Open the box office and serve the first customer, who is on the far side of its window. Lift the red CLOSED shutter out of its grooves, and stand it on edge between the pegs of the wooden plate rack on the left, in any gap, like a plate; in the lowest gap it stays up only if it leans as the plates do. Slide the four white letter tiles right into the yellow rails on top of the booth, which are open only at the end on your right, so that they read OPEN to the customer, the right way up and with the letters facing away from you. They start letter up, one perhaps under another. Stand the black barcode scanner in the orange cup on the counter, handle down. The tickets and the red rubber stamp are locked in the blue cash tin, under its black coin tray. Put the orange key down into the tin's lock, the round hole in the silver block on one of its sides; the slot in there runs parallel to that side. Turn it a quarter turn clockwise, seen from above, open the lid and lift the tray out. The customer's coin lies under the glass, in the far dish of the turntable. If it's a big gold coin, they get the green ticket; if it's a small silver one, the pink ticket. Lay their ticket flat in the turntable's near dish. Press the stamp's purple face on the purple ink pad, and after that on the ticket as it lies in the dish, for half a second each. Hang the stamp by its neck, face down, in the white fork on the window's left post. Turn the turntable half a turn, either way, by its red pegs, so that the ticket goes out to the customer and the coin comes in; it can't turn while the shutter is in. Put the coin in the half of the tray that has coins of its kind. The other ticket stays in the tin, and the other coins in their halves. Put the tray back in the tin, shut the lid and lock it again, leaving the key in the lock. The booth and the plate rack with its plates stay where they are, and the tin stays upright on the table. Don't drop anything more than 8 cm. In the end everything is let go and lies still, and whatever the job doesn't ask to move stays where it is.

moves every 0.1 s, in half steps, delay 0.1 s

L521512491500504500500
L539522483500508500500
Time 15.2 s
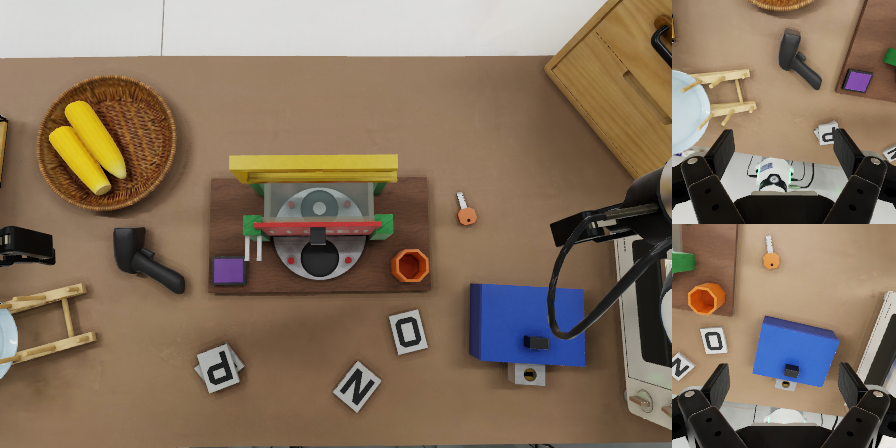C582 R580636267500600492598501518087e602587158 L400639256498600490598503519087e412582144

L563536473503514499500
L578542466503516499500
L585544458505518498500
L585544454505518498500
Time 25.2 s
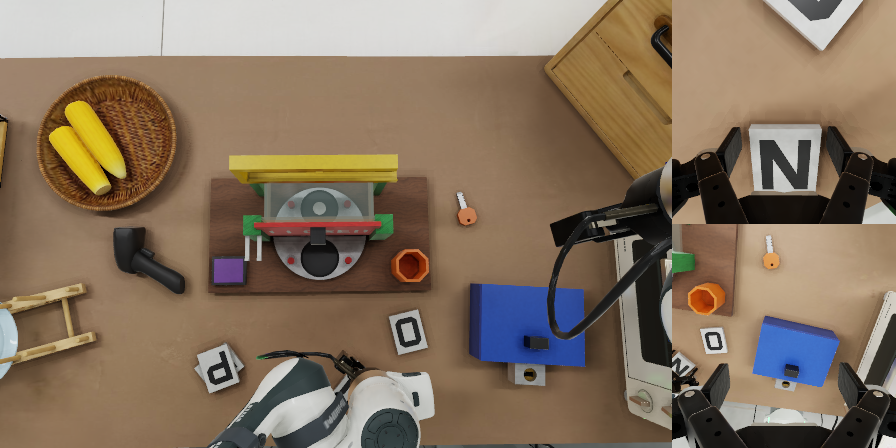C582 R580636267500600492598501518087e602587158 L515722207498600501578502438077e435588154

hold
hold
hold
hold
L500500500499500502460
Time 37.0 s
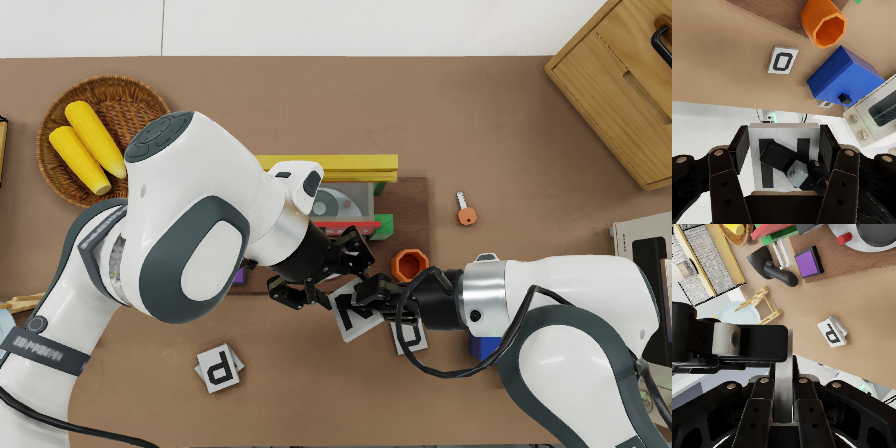C582 R502655244414550493549578461010e597584142 L506657247548578461582476552076e424591166

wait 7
L493484508
L485470515
R515506518489506499490 L472450526
R530514537480510498490 L460434535
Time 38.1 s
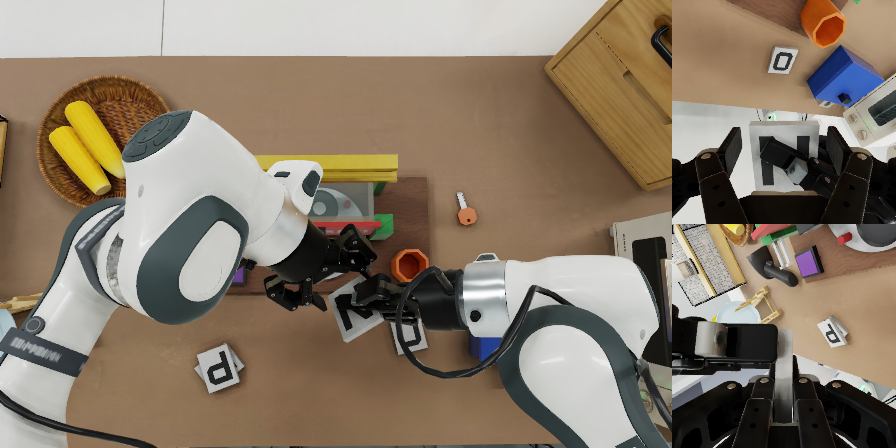C582 R502655244414550493549578461010e597584142 L505656247548578461582475551076e423591166

R547522560468516496490 L455430539
R554528576459518496490 L459434541
R547526572461514497490 L469450535
R546528578459512496490 L484472528
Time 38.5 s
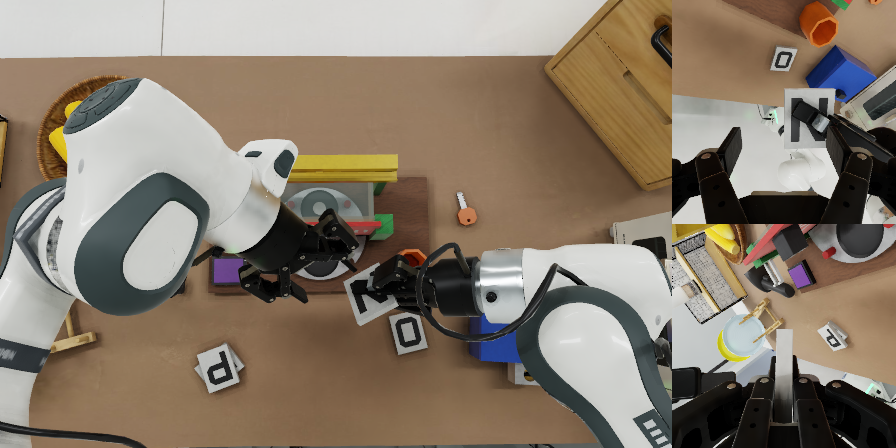C582 R510658251414550495545572447010e598584146 L498645251548579462582475552076e422591167

R545528580457512495490 L495490522
R540526572460510494490 L501500519
R542526576457512495490 L502502517
R545528580455512495490 L503502515
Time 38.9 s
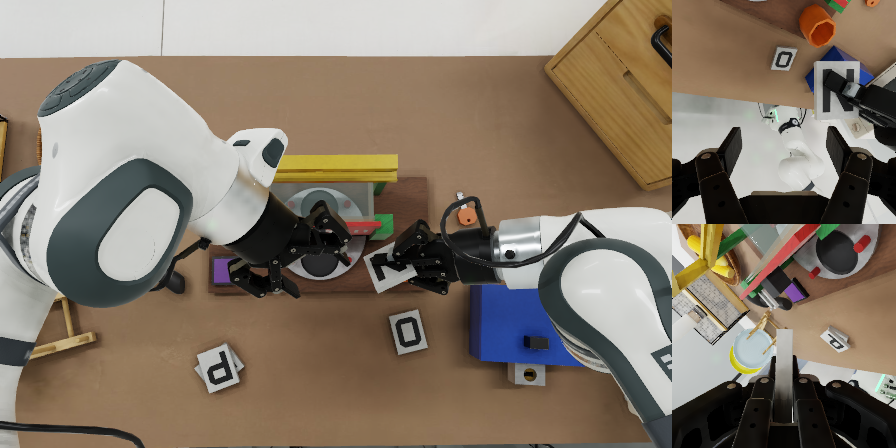C582 R517662261414550493541561432010e600586156 L497643253548579461582475552076e422592169

R542526573459512496490 L503500511
R546528578459512496490 L502496505
R549532580456512494490 L502496501
R544528573460510494490 L502496497
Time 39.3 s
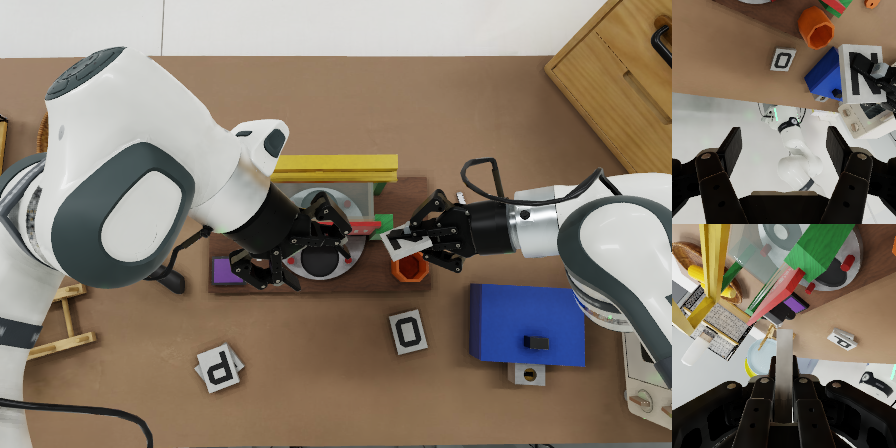C582 R522664269414550492536550421010e601589164 L497644255548578460582476552076e422593171

R547530576457512495490 L503498495
R549534580456514494490 L501500494
R544532573460512494490 L500500496
R549534577457512495490
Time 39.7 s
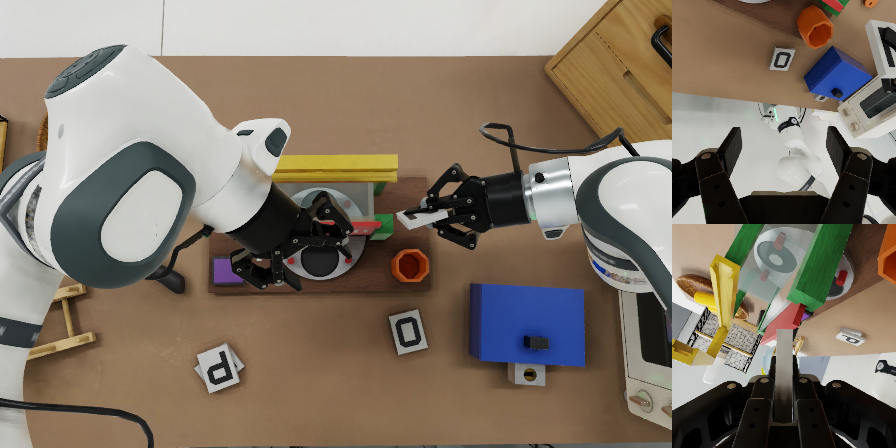C582 R529667279414549490530535411010e603593173 L498643255548578460582476552076e422594171

R550536578456512494490
R547534572458510493490
R540534572460510494490
R529534567462510495490
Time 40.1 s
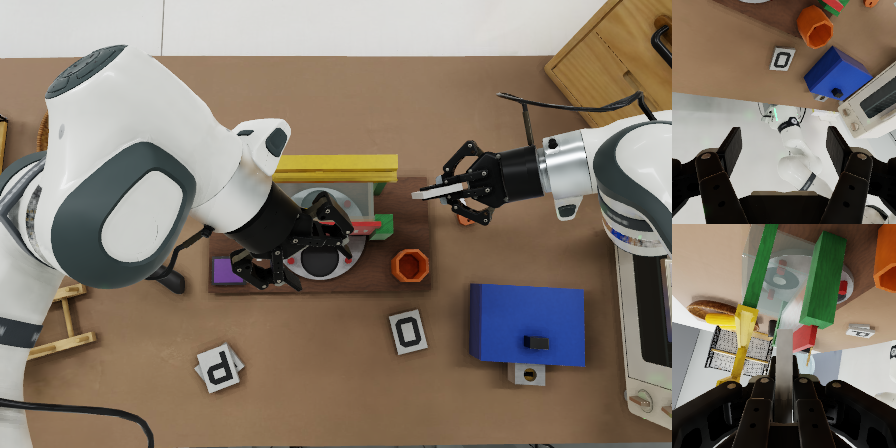C582 R536671289413549488522517404010e606600183 L498643255548578460582476551076e422594171

R523532561464510494490
R518528549469506494490
R505524532478502495490
R496518520485500494490 L497502496
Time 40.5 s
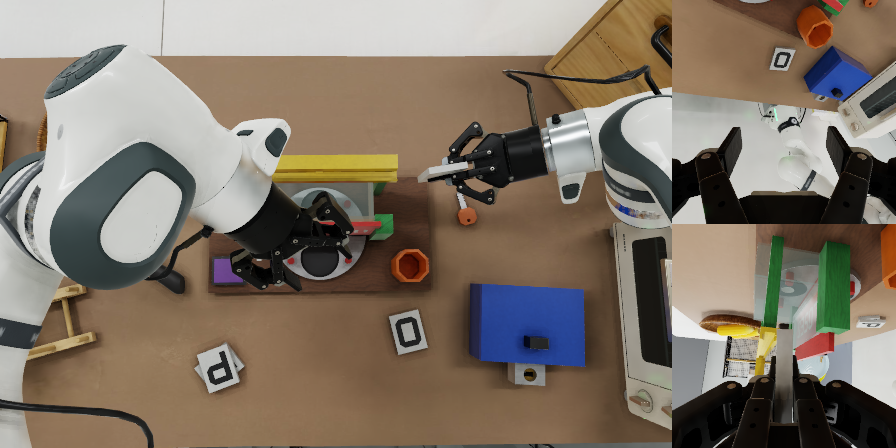C582 R538673296413547487517506402010e607605189 L498643254548578461582476551076e422593171

R489516512488498493490 L499504497
R483514506490498494490 L498504499
R481516505490498494490
R481518505490498494490
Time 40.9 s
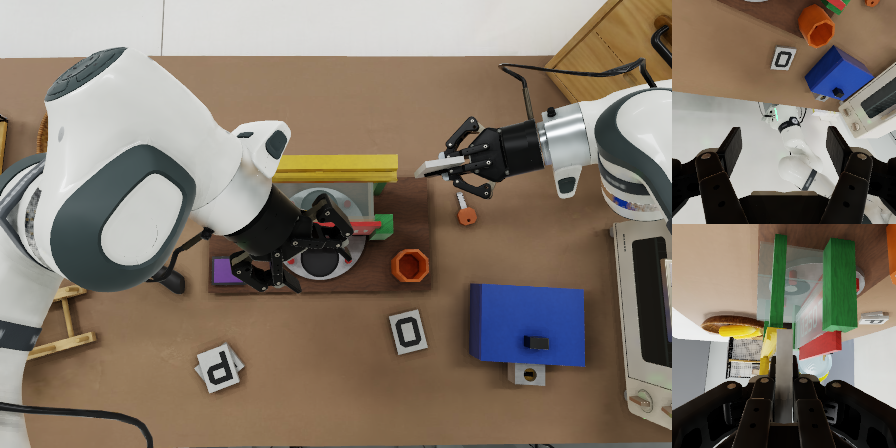C582 R536673297413547486517504402010e606607191 L498643254548578460582476552076e422593171

R483518506491500495490
R488518509492500493490
R492518510492500493490
R496518511492500493490
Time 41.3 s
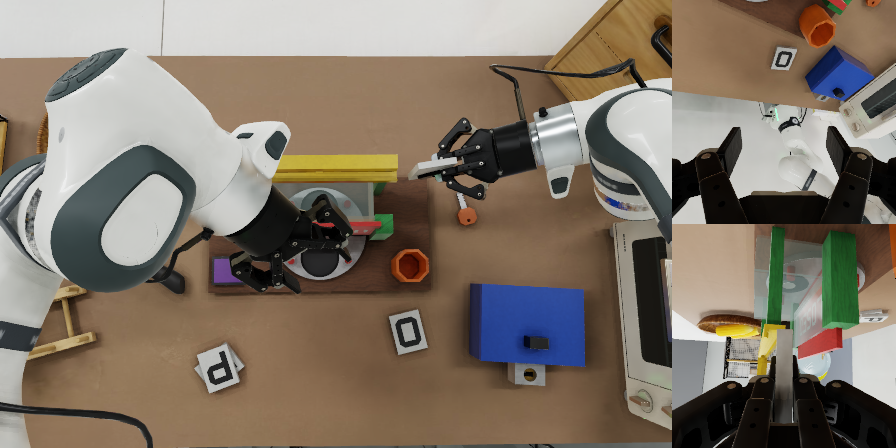C582 R534672296413547485518503402010e605607191 L498643254548578460582476552076e422593171

R500520512494500494490
R500522512494500494490
R501522510494500494490
R500518509494500494490
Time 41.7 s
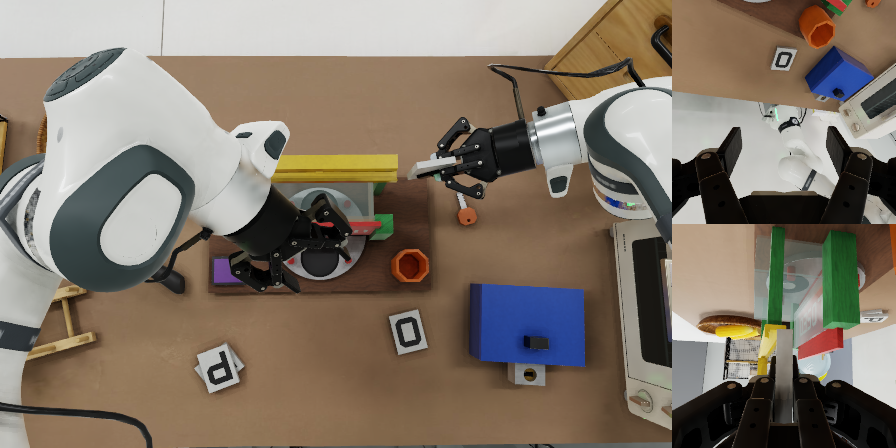C582 R533673297413548485518502402010e605607192 L498643254548578460582476552076e422593171

R498512508
R500504504
hold
hold
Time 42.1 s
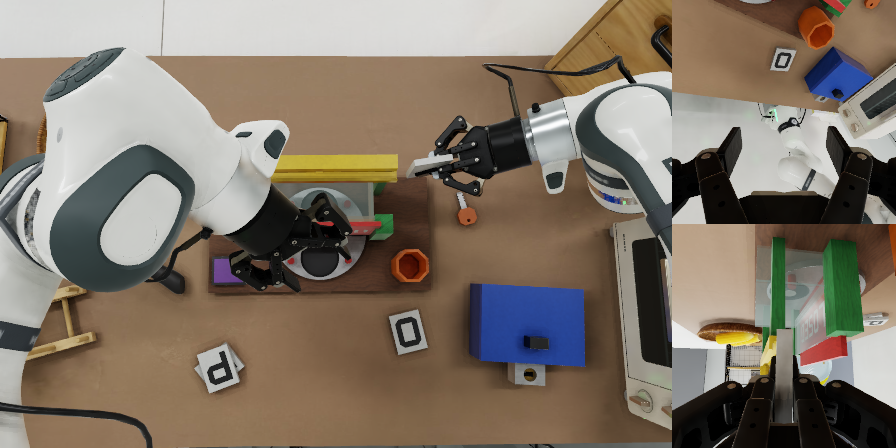C582 R533675298414549484518500402010e605609193 L498643254548578461582476552076e422593171

R502496497
R500498496
R501498494
R501498494
R501498494
R501498494
R500500496
R502500497
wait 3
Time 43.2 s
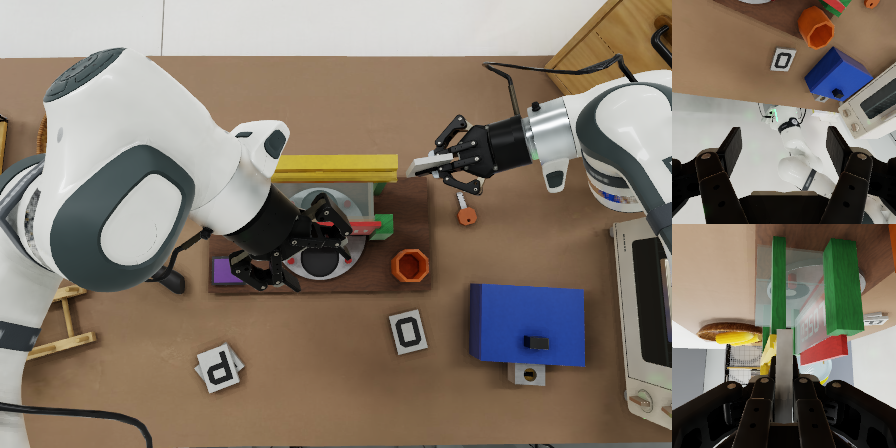C582 R533675298414549484518500402010e605609194 L498643254548578461582476552076e422593171

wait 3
R507502495
R514506492501500498490
R507506492
R498502495
R489500496
R483500497
